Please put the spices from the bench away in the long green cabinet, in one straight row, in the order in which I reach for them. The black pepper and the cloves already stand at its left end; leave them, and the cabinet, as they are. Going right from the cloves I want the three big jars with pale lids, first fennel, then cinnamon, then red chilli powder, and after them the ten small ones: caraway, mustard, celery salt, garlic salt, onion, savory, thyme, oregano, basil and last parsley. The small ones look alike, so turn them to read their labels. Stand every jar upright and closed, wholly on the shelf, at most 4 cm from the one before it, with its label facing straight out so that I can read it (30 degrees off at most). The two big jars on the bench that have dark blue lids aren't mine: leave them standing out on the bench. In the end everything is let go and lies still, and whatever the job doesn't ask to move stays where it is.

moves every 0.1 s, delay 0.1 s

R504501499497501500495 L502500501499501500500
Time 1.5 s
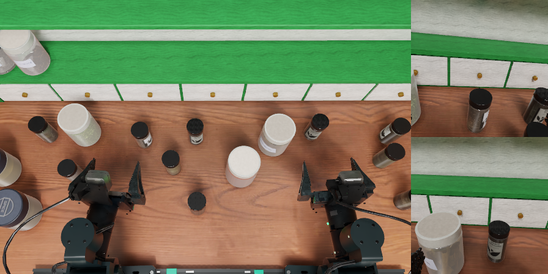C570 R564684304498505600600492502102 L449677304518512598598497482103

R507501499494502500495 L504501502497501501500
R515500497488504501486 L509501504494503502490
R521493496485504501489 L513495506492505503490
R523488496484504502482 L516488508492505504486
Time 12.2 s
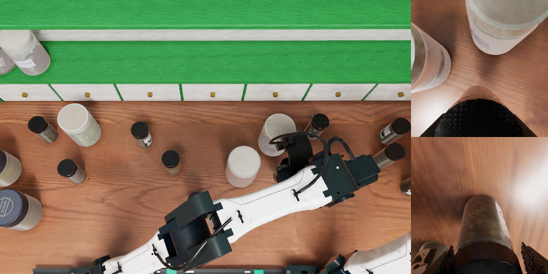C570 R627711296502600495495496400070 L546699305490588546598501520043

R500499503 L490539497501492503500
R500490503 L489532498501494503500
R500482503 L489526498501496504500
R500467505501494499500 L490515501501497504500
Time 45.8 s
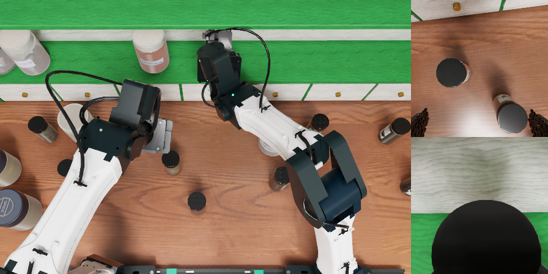C570 R502688377497543590600501503055 L467680324508590543597502476077

R498500508502502500517 L511498502496500499500
R498500507 L511498502496500499500
R499500503 L511499502496499499500
R499500498 L511499502496499499500
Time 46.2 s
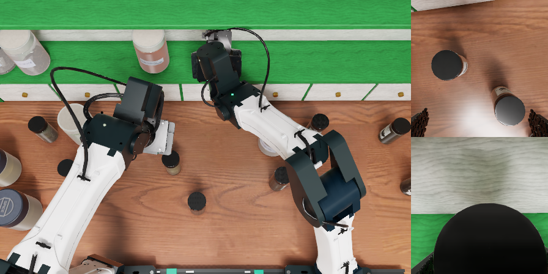C570 R502688378497543590600501503071 L468681322508593537597502475077

R500498486 L511499502496499499500
R501498474 L511499502496500499500
R505493466500501499500 L511499502496500499500
R508479466502500501500 L511500501495500499500
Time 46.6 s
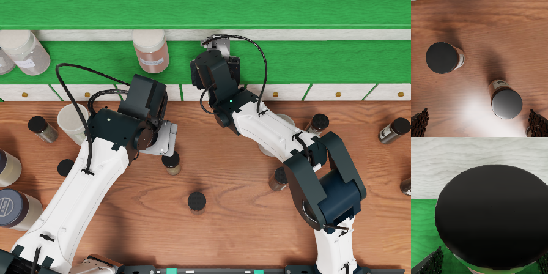C570 R501693371497546589600499504071 L469682321507595532597501475077

R514474468503497502500 L511500501495500500500
R517478469502494502500 L512500502496499500500
R518488469499489501500 L512500502496499500500
R518493470498486500500 L511500502496499499500
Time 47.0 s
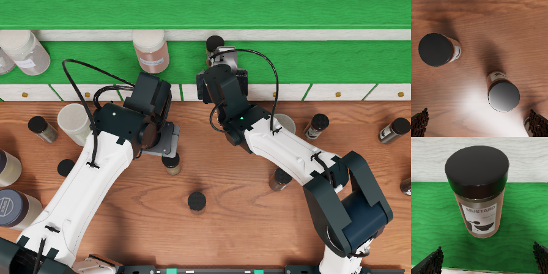C570 R505687360491545589599500510071 L471683319506597525597500474077

R522495472497485500500 L510500502496499499500
R523495473498484500500 L510500501496499500500
R521495472498482500500 L511501501495500500500
R520496472498481499500 L511501501495500500500
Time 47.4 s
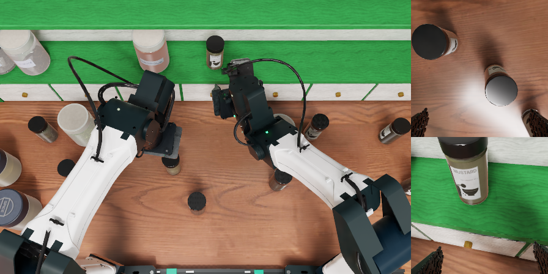C570 R514687351479549584597501523071 L471685317506598520597500474077

R519497471499481499500 L511502502496500500500
R519499470499481499500 L511501501496499500500
R519501469498481499500 L511501501495499500500
R519502468499481499500 L511502501495499500500
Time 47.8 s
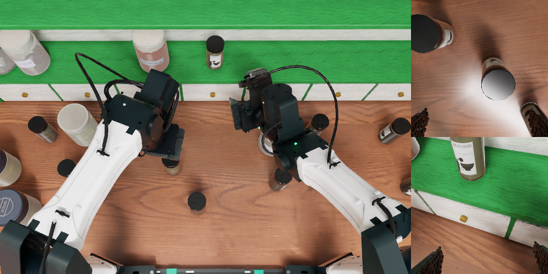C570 R521687342466552579592501538071 L472686316505599514596499473077

R519501468500481499500 L511503502496499500500
R518501468500480499500 L511503501496499500500
R517501468500480499500 L511503501495499500500
R517501468501480500500 L511504501495500500500
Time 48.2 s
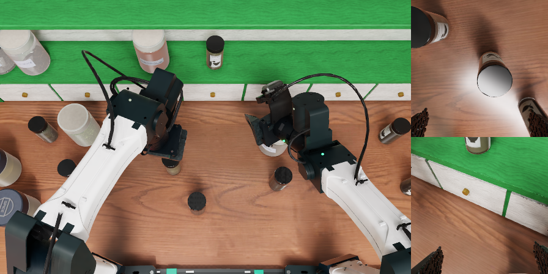C570 R530688333456554571585502552071 L473687315504600508596498473077

R518502464502479501500 L511505501495500500500
R520503462503479501500 L511506500495500500500
R519503460504478502500 L511506500495499501500
R511500469505481502500 L510505501496499501500
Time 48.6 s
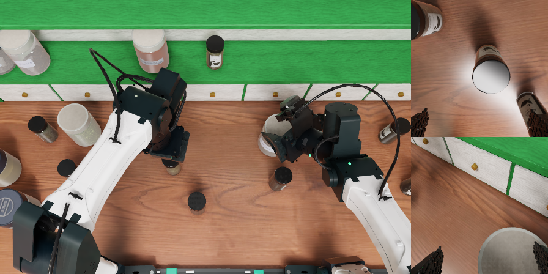C570 R539690322445556562576503564071 L474690313503600502596497473077

R509500472506482503500 L510505502497499500500
R510501471506483503500 L509505502497499500500
R514505468505484503500 L509506502497499500500
R514506468507483504500 L509507502497499501500
